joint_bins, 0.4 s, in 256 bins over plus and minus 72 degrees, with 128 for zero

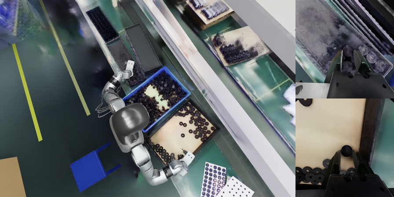R joints -10 -47 -12 -8 -4 69 61, 213 -322 13, 31 10 -94, 29 -96 -1, 26. L joints 4 51 38 0 -83 55 40, 199 429 34, 43 44 -79, 72 -69 1, 27. Camera 79 -69 984, 12 24 -96, 88 -47 0

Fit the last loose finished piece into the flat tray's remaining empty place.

129 121 132 97 131 140 135 39 128 129 129 128 127 129 128 130
